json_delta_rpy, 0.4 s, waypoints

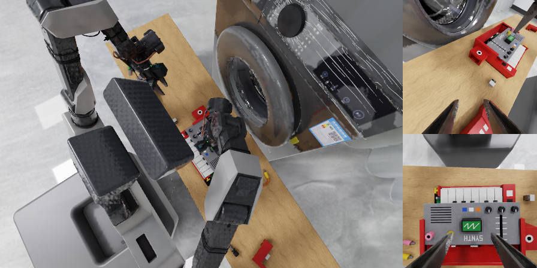R 297 -18 453, -1 0 -100, 0 100 0, 55. L 260 275 448, 19 -41 -89, -71 -69 16, 33. Camera 186 -105 1167, 13 19 -97, 83 -56 0

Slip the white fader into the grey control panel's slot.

{"right": {"position": {"x": 0.2, "y": -0.2, "z": -0.1}}, "left": {"position": {"x": -16.9, "y": -25.5, "z": -31.6}, "rotation": {"roll": -8.9, "pitch": -11.1, "yaw": -20.4}, "grip": 0.39}}
